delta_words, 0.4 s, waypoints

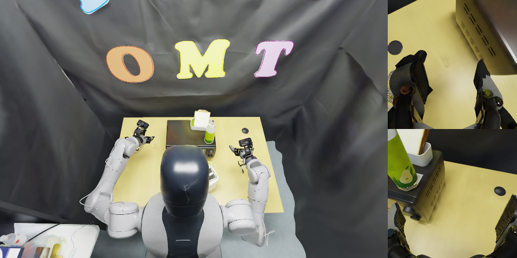R 308 1086 591, -29 27 92, 95 -1 30, 121. L -270 1154 674, 35 64 69, 89 0 -45, 56. Camera 1418, 2 84 54, 100 -3 0

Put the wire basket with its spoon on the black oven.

L left 153 down 64 away 22 tipnear 5 tipleft 2 close 5
